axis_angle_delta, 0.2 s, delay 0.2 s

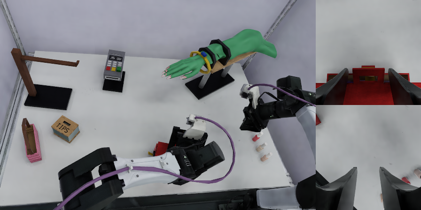R 275 -298 193, 35 44 -83, 77 -64 -1, 35. L 232 -64 147, 88 -21 -43, -23 -97 1, 64. Camera -118 200 859, 56 -21 -80, -11 -98 18

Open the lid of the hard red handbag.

right position: 0.0 0.0 0.0; rotation: 0.14 0.99 -0.05 0.1; gripper: 3.5
left position: 0.1 -0.3 -0.1; rotation: 0.19 0.98 -0.02 12.2; gripper: 6.4
